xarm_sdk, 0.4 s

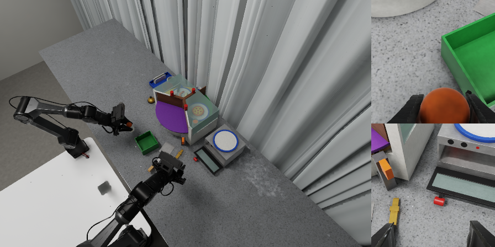R 307 -228 206, 77 24 -59, 30 -95 0, 49. L 270 125 104, 59 -39 -71, -56 -83 -1, 30. Camera 111 -516 1065, 34 41 -84, 77 -64 0
right.set_servo_cartesian([306.9, -228.1, 206.1, -179.9, -53.7, 17.3])
right.set_gripper_position(417)
left.set_servo_cartesian([270.4, 125.3, 104.2, -179.2, -45.0, -34.3])
left.set_gripper_position(257)

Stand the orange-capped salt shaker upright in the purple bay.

right.set_servo_cartesian([306.9, -228.0, 206.2, -180.0, -53.8, 17.3])
right.set_gripper_position(427)
left.set_servo_cartesian([365.4, 128.5, 161.1, -179.4, -46.4, -25.9])
left.set_gripper_position(171)
